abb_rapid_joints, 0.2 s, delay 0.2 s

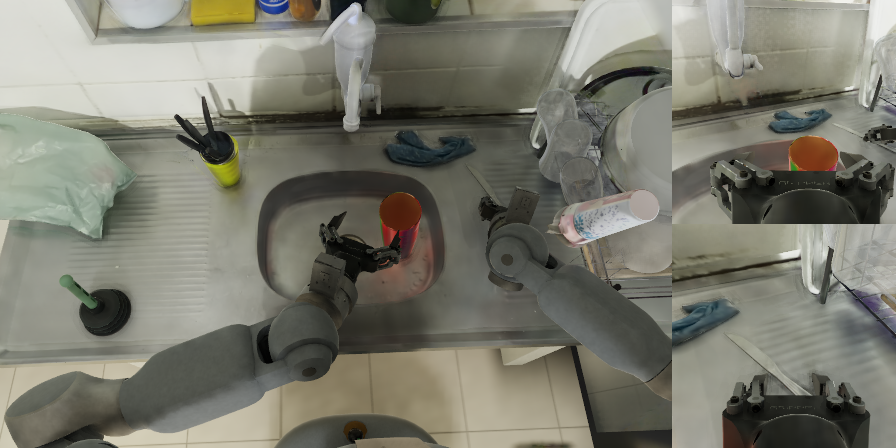R joints -39 42 -23 101 90 -16 65, 565 -322 10, 66 -27 -70, -36 -93 2, 53. L joints 42 -49 33 -127 -67 23 -54, 464 -23 154, 80 -41 -45, -42 -90 7, 101. Camera 100 56 955, 41 -1 -91, -4 -100 0
T_ROB_R: MoveAbsJ [-39.2,42.2,-22.5,101.1,89.5,-15.6,65.1], vmax, fine, tool0;
T_ROB_R: g_MoveTo 53.0;
T_ROB_L: MoveAbsJ [41.7,-48.9,32.9,-127.3,-66.6,23.3,-54.1], vmax, fine, tool0;
T_ROB_L: g_MoveTo 100.8;

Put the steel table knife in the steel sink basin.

T_ROB_R: MoveAbsJ [-39.2,42.8,-22.5,100.5,89.5,-15.6,65.6], vmax, fine, tool0;
T_ROB_R: g_MoveTo 34.6;
T_ROB_L: g_MoveTo 101.8;
